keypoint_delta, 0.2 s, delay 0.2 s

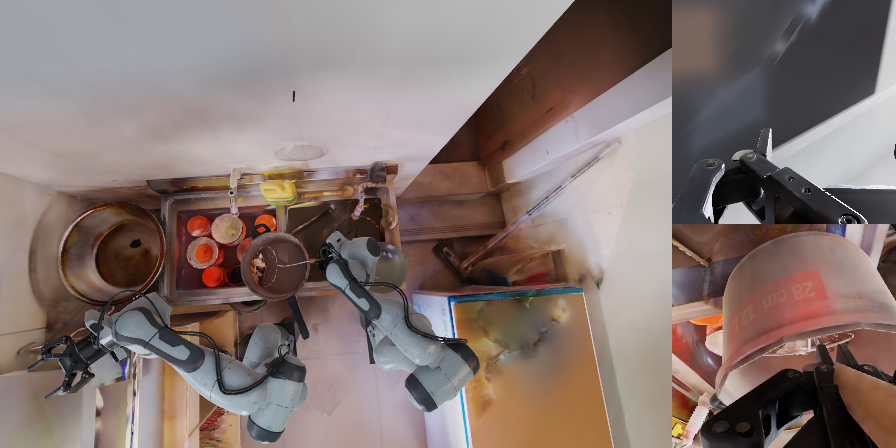R -46 1330 69, -60 80 -10, -6 -16 -99, 11. L -752 894 -274, -74 -29 -60, 64 -7 -76, 87. Camera 1568, 3 99 17, 100 -3 0

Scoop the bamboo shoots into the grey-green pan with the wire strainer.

R522494497484487490486490512 L500500500503500497497500503
